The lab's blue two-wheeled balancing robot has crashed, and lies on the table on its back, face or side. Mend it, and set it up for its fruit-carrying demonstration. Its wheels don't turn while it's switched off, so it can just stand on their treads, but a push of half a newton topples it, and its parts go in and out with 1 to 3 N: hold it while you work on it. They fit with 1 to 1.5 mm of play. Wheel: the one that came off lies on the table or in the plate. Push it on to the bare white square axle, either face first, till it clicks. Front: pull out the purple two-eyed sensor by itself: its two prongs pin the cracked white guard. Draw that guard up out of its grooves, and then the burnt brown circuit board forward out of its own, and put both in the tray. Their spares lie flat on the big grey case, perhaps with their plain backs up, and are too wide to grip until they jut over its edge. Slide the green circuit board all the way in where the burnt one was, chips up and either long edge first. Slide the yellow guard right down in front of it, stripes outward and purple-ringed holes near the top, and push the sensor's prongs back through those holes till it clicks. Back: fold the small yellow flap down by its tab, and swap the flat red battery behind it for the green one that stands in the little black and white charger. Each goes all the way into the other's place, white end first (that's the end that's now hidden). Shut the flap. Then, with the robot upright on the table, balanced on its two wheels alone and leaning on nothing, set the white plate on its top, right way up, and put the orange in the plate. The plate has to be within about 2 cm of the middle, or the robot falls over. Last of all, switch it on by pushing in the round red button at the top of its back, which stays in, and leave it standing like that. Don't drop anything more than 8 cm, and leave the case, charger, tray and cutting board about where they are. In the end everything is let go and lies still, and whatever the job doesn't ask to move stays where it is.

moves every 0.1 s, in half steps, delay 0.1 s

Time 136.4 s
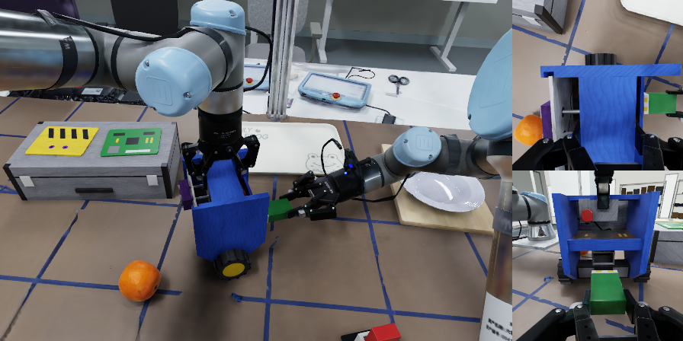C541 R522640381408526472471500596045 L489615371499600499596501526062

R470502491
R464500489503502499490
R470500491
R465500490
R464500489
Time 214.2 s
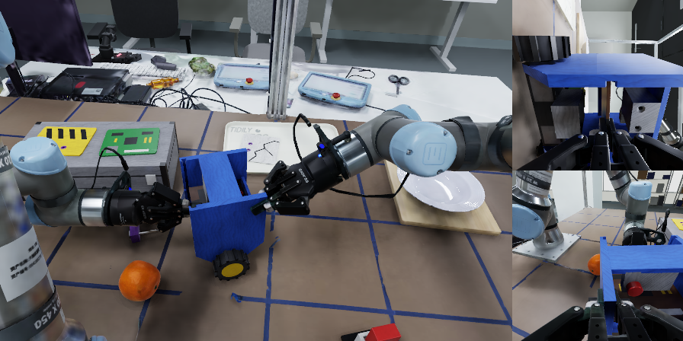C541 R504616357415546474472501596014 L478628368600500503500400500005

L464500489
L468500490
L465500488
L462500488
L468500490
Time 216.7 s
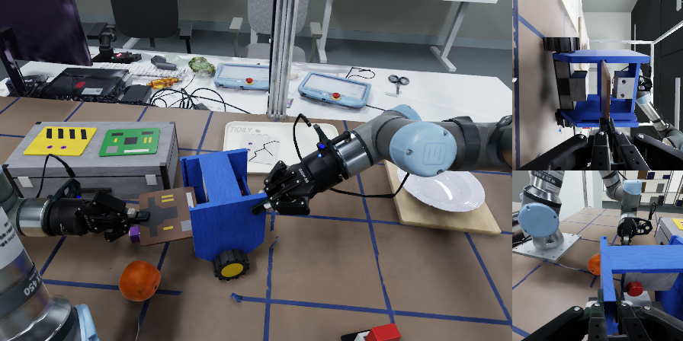C541 R504616357415546474472501596014 L453628361600500503500400500005

L483500493
L485500494
L489500495
L489500495
L491500496
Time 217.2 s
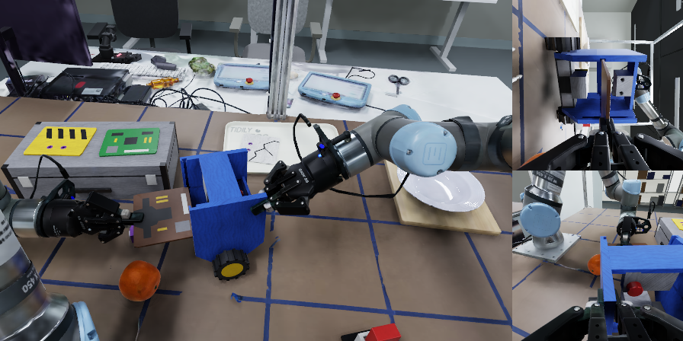C541 R504616357415546474472501596014 L450628360600500503500400500005

L491500496
L492500497
L492500497
L492500497
L492500497
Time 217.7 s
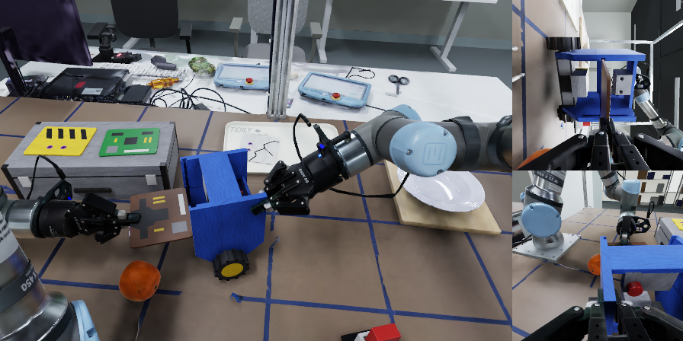C541 R504616357415546474472501596014 L449628359600500503500400500005

L492500497
L494500498
L494500498
L494500498
L492500497
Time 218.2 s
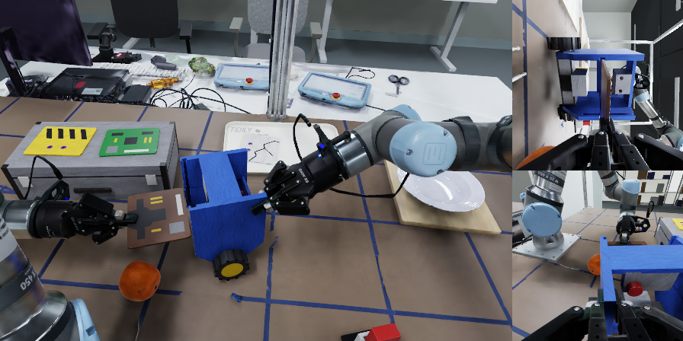C541 R504616357415546474472501596014 L448628359600501503501400500005

L492500497
L494500498
hold
hold
hold
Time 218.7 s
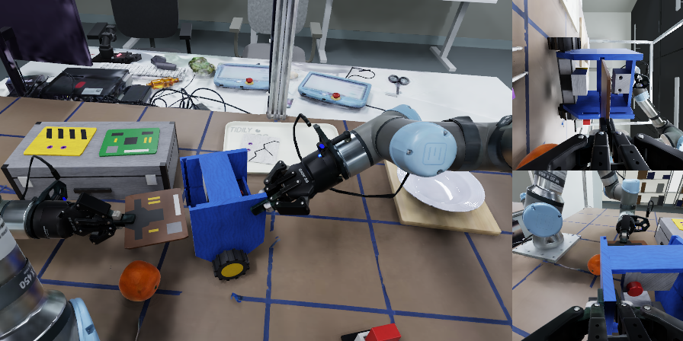C541 R504616357415546474472501596014 L447628359600501503501400500005

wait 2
L499484502
L493438503498496496495
L488382504496490495495
L487330501496486492495
L490308498496484492495
L493330495497486493495
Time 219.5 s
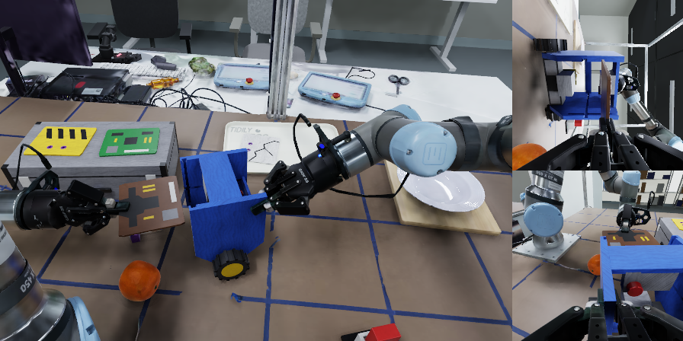C541 R504616357415546474472501596014 L445616359600498506498400501005

L496376495498490496495
L499424494499494497495
L499460497
L501480498
L500490500
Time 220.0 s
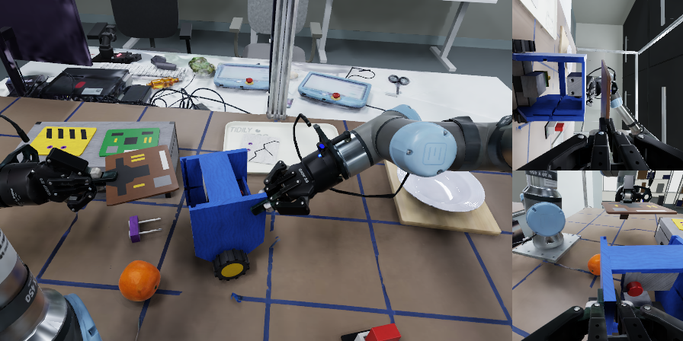C541 R504616357415546474472501596014 L445599358599496510495400502005

L500494500
hold
hold
hold
L502500508
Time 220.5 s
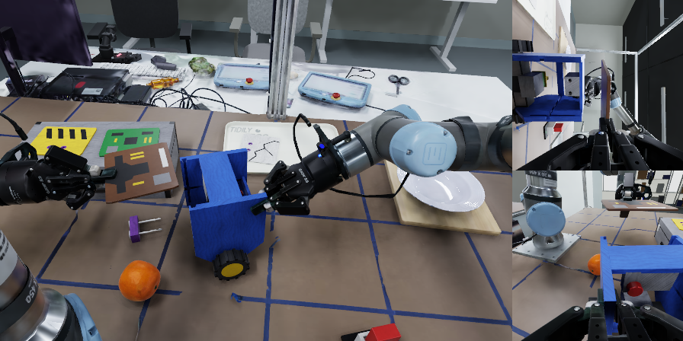C541 R504616357415546474472501596014 L445597358599496511495400502005

L502496528498498499495
L505488562498494496495
L511480603496492495495
L522476647493488493495
L537476689490484493495
L558480725487482494495
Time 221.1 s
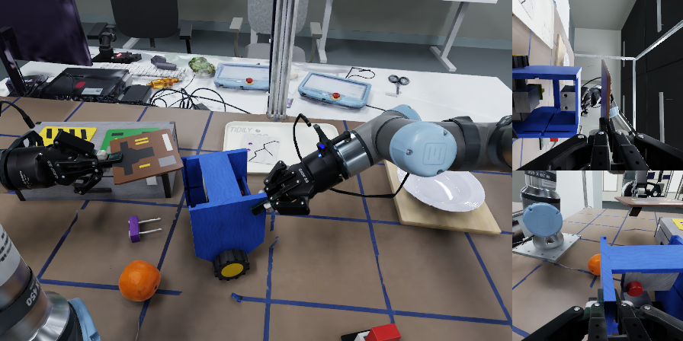C541 R504616357415546474472501596014 L446595369599494514494400503005

L583492755485480497495
L574500702488484499495
L601514716486482503495
L631534722483482507495
L611532677485486507495
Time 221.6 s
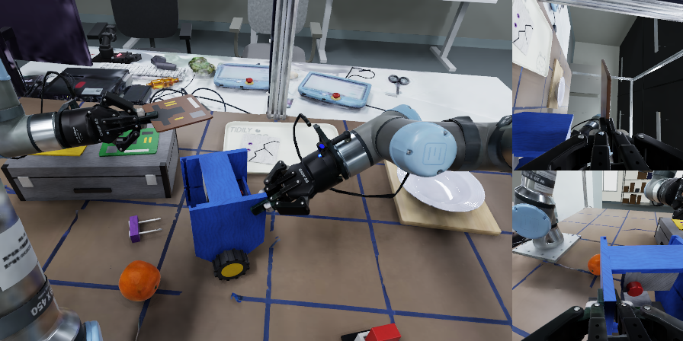C541 R504616357415546474472501596014 L456593403597494524492401508005

L646552689482484512495
L681572692480484518495
L652564649484488516495
L688584650482488522495
L714604637482488529495
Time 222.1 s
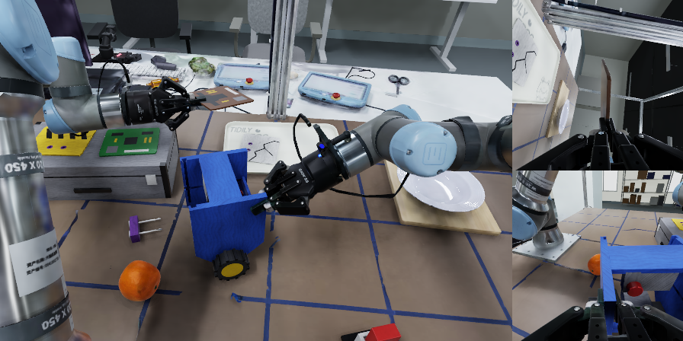C541 R504616357415546474472501596014 L477600431595503533497401517005

L677588603486490524495
L703608593484492530495
L717622573486492534495
L674600551488496528495
L687612535490496532495
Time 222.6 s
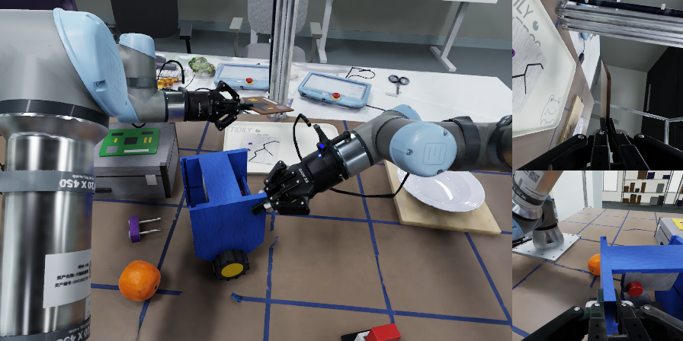C541 R504616357415546474472501596014 L506614448591519537510404524005

L689616519490498535495
L692620504492498536495
L681618492492498536495
L653602482494500533495
L613580481496500524495
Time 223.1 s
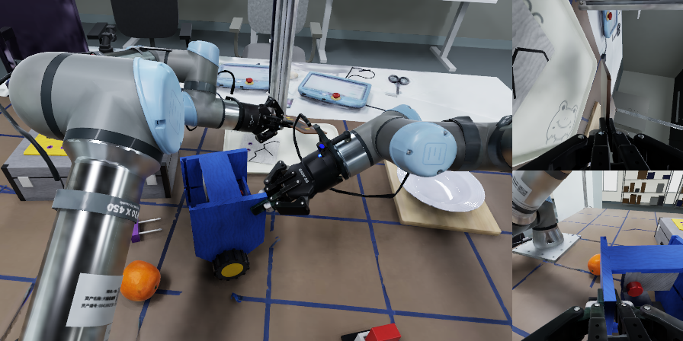C541 R504616357415546474472501596014 L534630452586536537526408529005

L574554485497500515495
L542536488499500509495
L522522493
L513516495
L508512496
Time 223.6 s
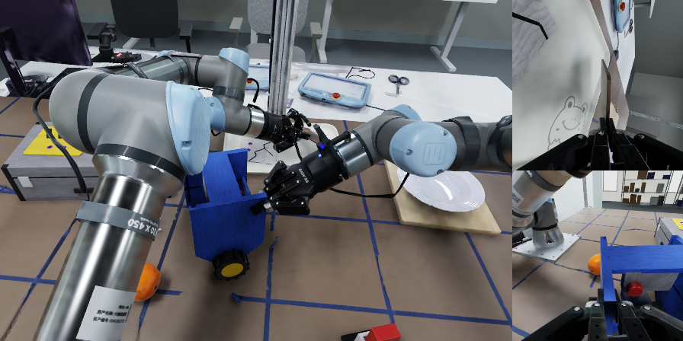C541 R504616357415546474472501596014 L545637450582543537533411530005

L505510496
L504508498
L501506498
hold
hold
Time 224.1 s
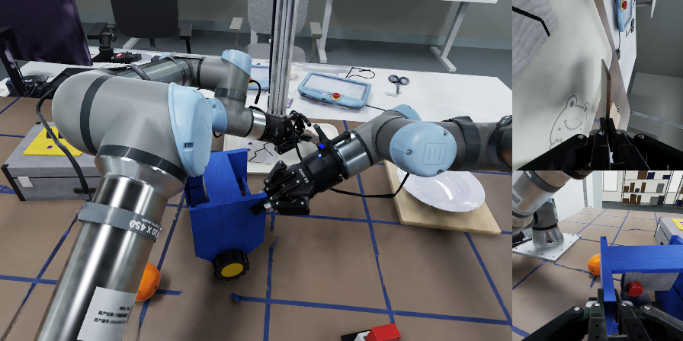C541 R504616357415546474472501596014 L546638450582544537534411530005

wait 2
L497508501
L497518501
L496528502
L496536502
L496530502
